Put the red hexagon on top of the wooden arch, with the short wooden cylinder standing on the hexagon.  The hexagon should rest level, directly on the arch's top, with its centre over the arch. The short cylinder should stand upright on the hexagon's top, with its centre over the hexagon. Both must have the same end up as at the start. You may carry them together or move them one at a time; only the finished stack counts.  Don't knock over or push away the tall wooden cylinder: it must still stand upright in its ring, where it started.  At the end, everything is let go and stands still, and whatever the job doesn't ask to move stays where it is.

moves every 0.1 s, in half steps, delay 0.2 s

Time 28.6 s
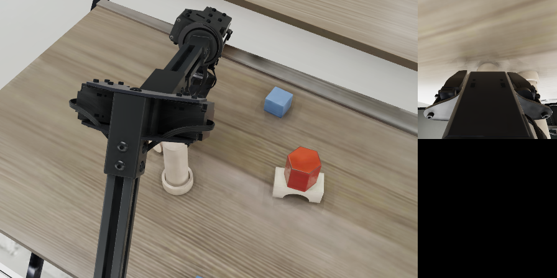C552 R486643359458581460430499572038

R506502498500500498491
R504502498500498500491
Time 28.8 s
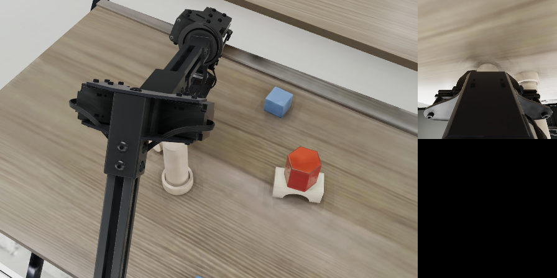C552 R486643359458581460430499572028

R504500498498500500490
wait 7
R498480500
R498458500
R504452504501510488490
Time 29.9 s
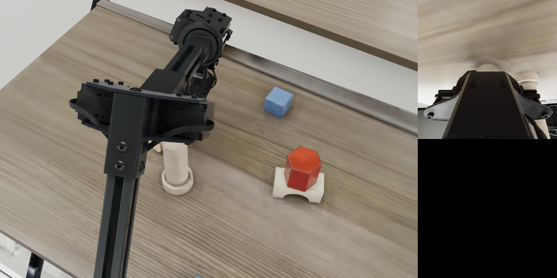C552 R486643359458581459430500571028

R509456509500520474490
R511456511500522470490
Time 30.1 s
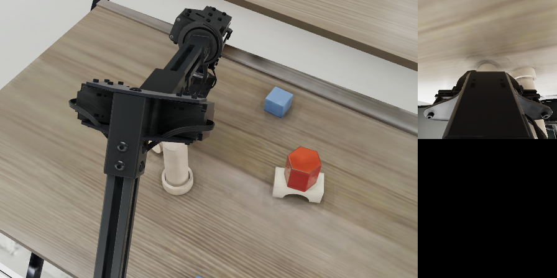C552 R486641358459581457430502572028

R513458509500522472490
R514462507500522472490
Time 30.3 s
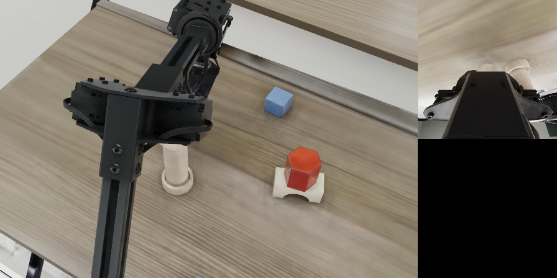C552 R489638359464584459437511577028

R518464507500524472490
R520464505498524472490
